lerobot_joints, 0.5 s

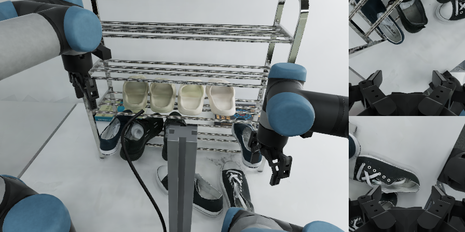R joints -193 -127 137 -94 -92 55, 226 -222 196, -11 -1 -99, -92 -38 10, 85. L joints -204 -117 114 -85 -89 19, 322 307 335, -2 3 -100, -68 -74 -1, 85. Camera -244 -20 693, 82 9 -57, 10 -99 0
{"right_j1.pos": -193.3, "right_j2.pos": -127.3, "right_j3.pos": 137.3, "right_j4.pos": -94.1, "right_j5.pos": -91.9, "right_j6.pos": 54.8, "right_grip.pos": 100, "left_j1.pos": -204.0, "left_j2.pos": -117.2, "left_j3.pos": 114.0, "left_j4.pos": -85.3, "left_j5.pos": -89.0, "left_j6.pos": 18.8, "left_grip.pos": 100}

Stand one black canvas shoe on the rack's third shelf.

{"right_j1.pos": -187.4, "right_j2.pos": -132.5, "right_j3.pos": 149.0, "right_j4.pos": -97.8, "right_j5.pos": -92.7, "right_j6.pos": 73.5, "right_grip.pos": 100, "left_j1.pos": -204.0, "left_j2.pos": -117.2, "left_j3.pos": 114.0, "left_j4.pos": -85.3, "left_j5.pos": -89.0, "left_j6.pos": 18.8, "left_grip.pos": 100}
